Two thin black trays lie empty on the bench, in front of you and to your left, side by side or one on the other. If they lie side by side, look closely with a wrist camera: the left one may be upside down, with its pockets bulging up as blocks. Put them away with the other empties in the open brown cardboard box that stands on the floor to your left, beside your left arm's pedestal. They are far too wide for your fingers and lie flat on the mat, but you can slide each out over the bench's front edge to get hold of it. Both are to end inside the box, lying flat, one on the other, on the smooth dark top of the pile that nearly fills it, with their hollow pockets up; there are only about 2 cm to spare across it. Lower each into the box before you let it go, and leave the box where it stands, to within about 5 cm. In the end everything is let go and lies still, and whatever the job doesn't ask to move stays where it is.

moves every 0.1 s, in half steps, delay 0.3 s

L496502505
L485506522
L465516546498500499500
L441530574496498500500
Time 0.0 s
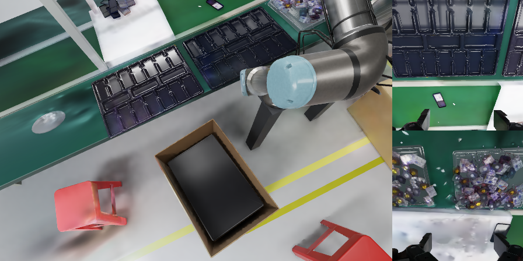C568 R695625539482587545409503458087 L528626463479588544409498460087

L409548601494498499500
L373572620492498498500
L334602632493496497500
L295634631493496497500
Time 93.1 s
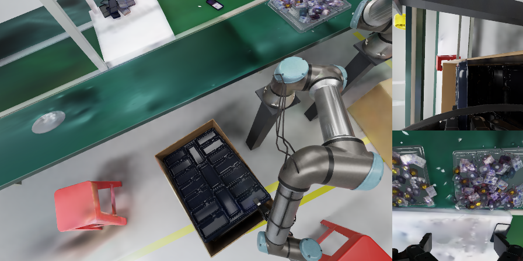C568 R695625539482587545409503458087 L547768258449527582514596477014

L499508502
L499508502
L499508502
L500506500
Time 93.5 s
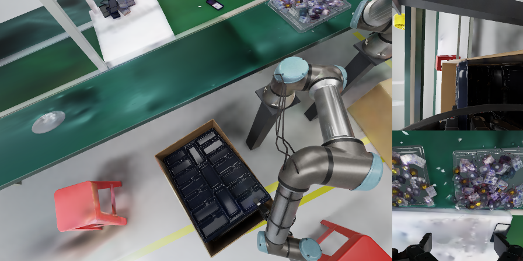C568 R695625539482587545409503458087 L547769258449527582514596477014

hold
hold
hold
hold
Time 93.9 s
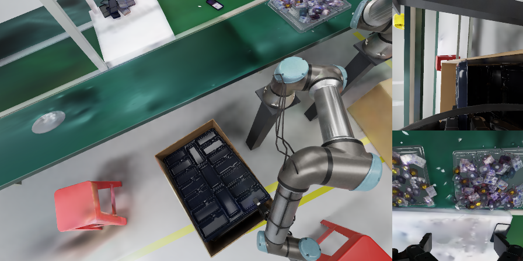C568 R695625539482587545409503458087 L547770258449527582514596477014

hold
L500500500498498499540
L500500500498498499540
L500500500498500499540
L500496500500500500540
L501496498500500500540
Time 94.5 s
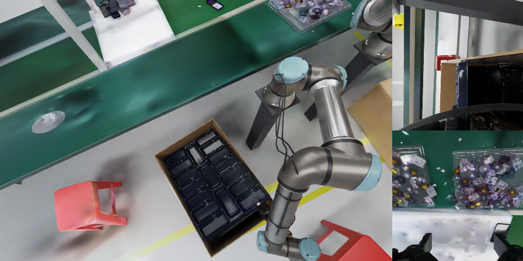C568 R695625539482587545409503458087 L547771258449527582514596477014

L501496498500500500540
L500496500500500500534
L500498500500500500534
L500500500500500500523
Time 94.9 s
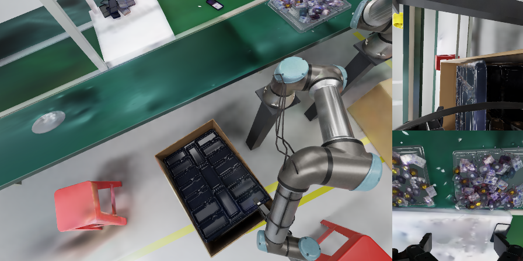C568 R695625539482587545409503458087 L547771258449527582514596477054

L500500500500500500508
hold
hold
hold
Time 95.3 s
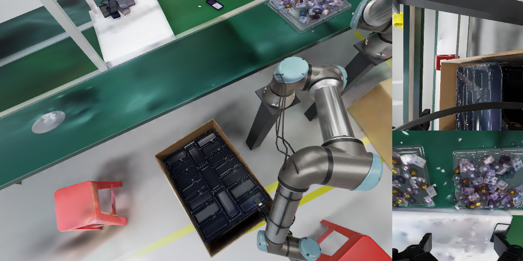C568 R695625539482587545409503458087 L547770258449527582514596477087

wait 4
L497510507490500493500
L491516515480500486500
L491526515469500481500
L491532514465500477500
L495538506459500474500
L496540503455500473500
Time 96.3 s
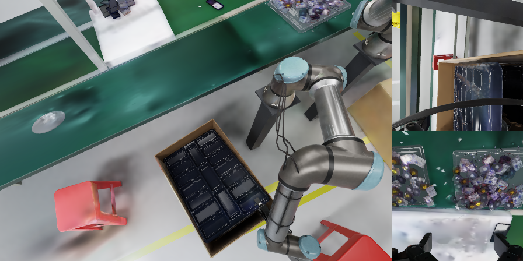C568 R695625539482587545409503458087 L547771259450531580517595474088

L497544501454500472500
L498544499452500471500
L499546497452500471500
L499548497452500471500
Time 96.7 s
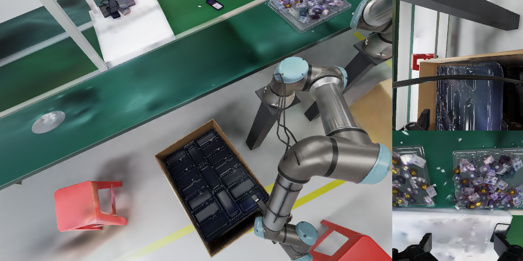C568 R695625539482587545409503458087 L546776260454549574526587459088

L499538497463500476500
L499538497465500477500
L501540498465500477500
L501536498469500481500
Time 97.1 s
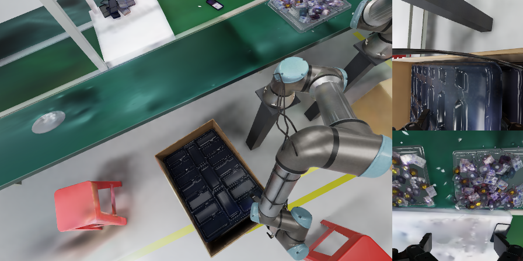C568 R695625539482587545409503458087 L546782260461568562536574442088

L502540496467500480500
L502542496467500480500
L500538496471500482500
L500540496473500483500
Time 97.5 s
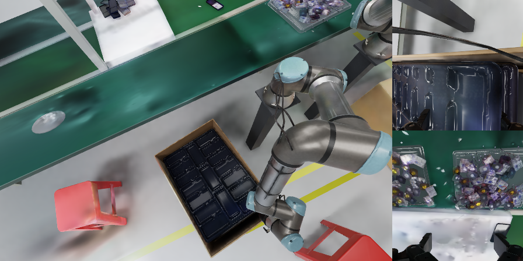C568 R695625539482587545409503458087 L546787260468579552542561433088

L500540496475500484500
L500538496475500486500
L502542496477500487500
L504546497477500487500
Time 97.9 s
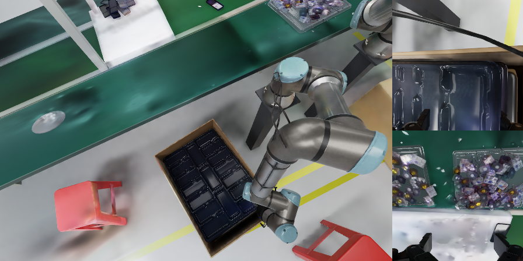C568 R695625539482587545409503458087 L546791259475587541546548426088

L505544498481500489500
L504544497482500487500
L504546497484500488500
L504548497484500488500
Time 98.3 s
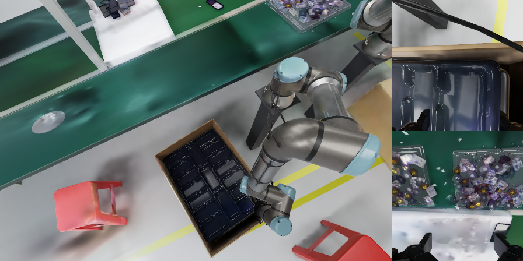C568 R695625539482587545409503458087 L547796258480593532549538421088

L504540497482500487500
L503530499482500487500
L503520499481500489500
L502514501483500490500
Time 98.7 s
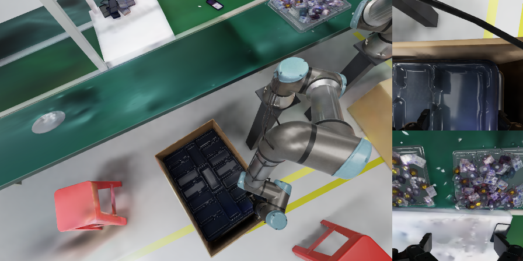C568 R695625539482587545409503458087 L547801257484596525551529419088

L506512496483500490500
L509512491482500487500
L513512486480500486500
L514512484478500485500
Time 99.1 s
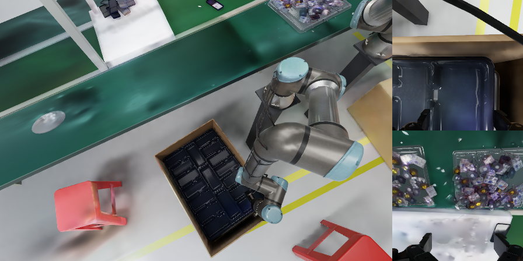C568 R695625539482587545409503458087 L547804256489598517552520417088

L510498487484500488500
L508484493488500492500
L504476497494500495500
L500466500
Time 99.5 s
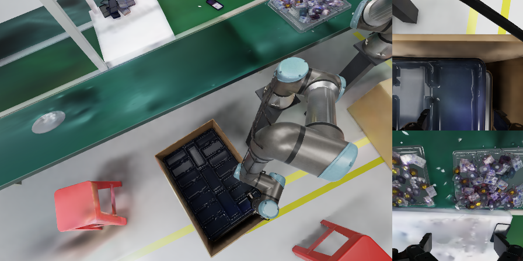C568 R695625539482587545409503458087 L549805255494599509553511416088

L497462501500500500500
L496460505
L495458506
L495468506
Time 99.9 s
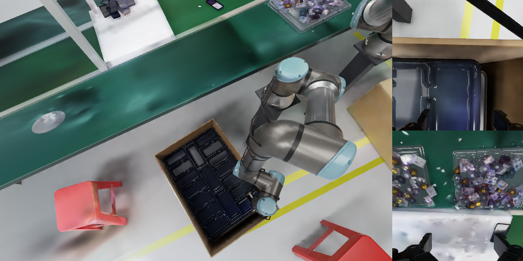C568 R695625539482587545409503458087 L549802254497600505553506415088

L497478505
L498488504
L498494504
L499496502
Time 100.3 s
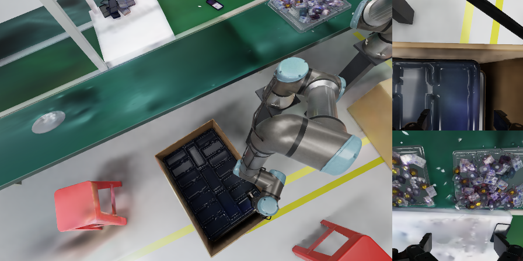C568 R695625539482587545409503458087 L549798254497600506553506415088

hold
hold
L492490498
L473460492
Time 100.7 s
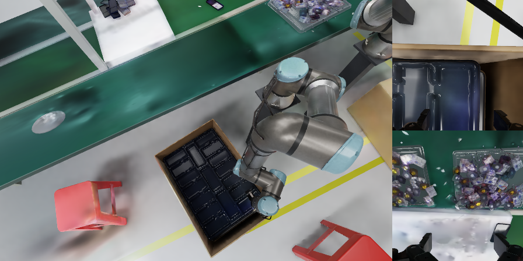C568 R695625539482587545409503458087 L549797255497600506553507415088

L444414483
L411356478
L380298479
L398326483
L384288499498500499500
L377252517
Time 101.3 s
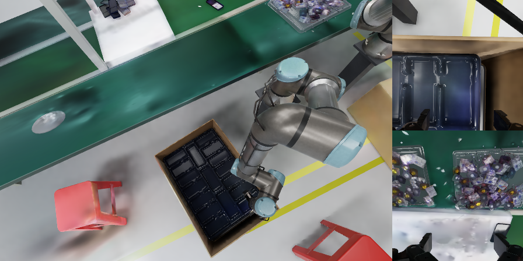C568 R695625539482587545409503458087 L543788253497600506553507415088

L400294520
L395256541496500498500
L400232568
L424282559
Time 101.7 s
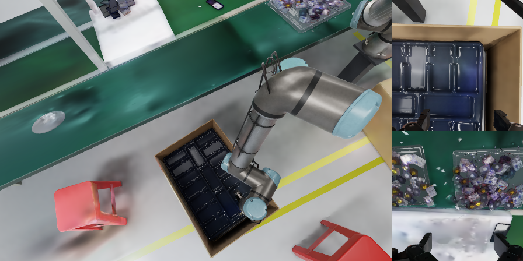C568 R695625539482587545409503458087 L529762253497600506553507415088

L429260581
L444254600496500498500
L458306584
L470302597
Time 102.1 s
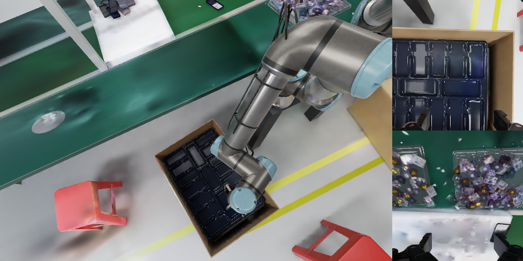C568 R695625539482587545409503458087 L517733259498600505553505415088

L483318598
L493332596
L498366579
L501410555
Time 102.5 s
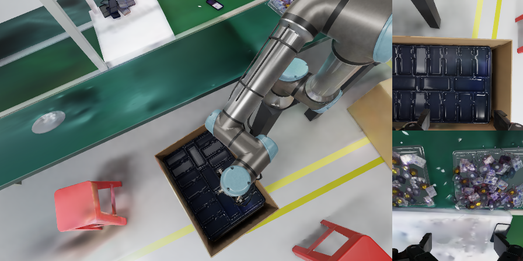C568 R695625539482587545409503458087 L512708270498600504553504415088

L501446531
L499472515
L499486506
L499494502
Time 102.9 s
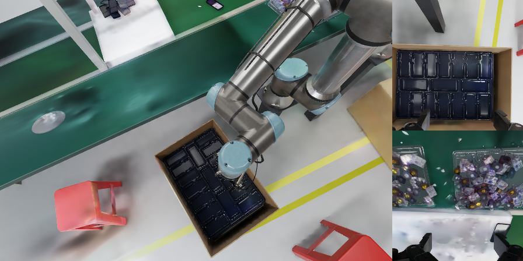C568 R695625539482587545409503458087 L511691280498600504553504415088

hold
hold
hold
hold
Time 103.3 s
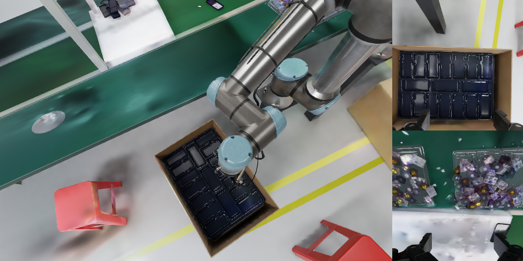C568 R695625539482587545409503458087 L511688281498600503553504415088

hold
hold
hold
hold
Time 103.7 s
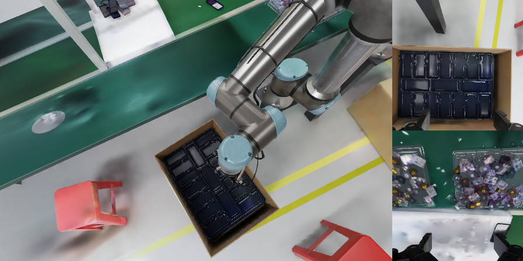C568 R695625539482587545409503458087 L511688281498600503553504415088

hold
hold
hold
hold
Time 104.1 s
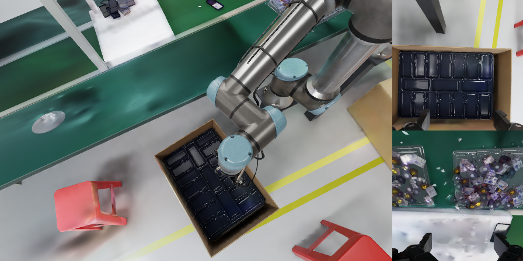C568 R695625539482587545409503458087 L511688281498600503553504415088

hold
hold
hold
hold
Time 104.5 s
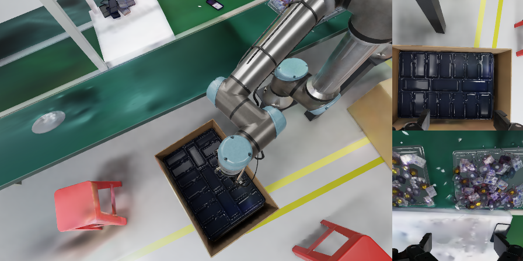C568 R695625539482587545409503458087 L511688281498600503553504415088

done
